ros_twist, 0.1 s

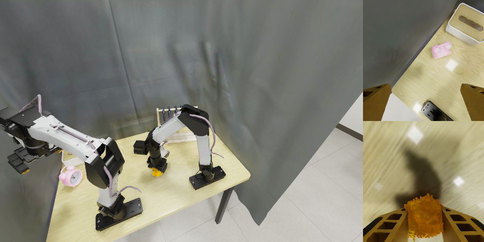R 146 3 25, -1 -3 -100, -72 -70 3, 34. L 169 428 309, 30 35 -89, 62 -78 -9, 94. Camera -389 90 787, 72 -31 -62, -40 -92 0

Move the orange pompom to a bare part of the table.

right_twist: {linear: {x: 0.000, y: 0.000, z: 0.000}, angular: {x: 0.00, y: 0.00, z: 0.00}}
right_gripper: {position: 0.021}
left_twist: {linear: {x: 0.000, y: 0.000, z: 0.000}, angular: {x: 0.00, y: 0.00, z: 0.00}}
left_gripper: {position: 0.094}
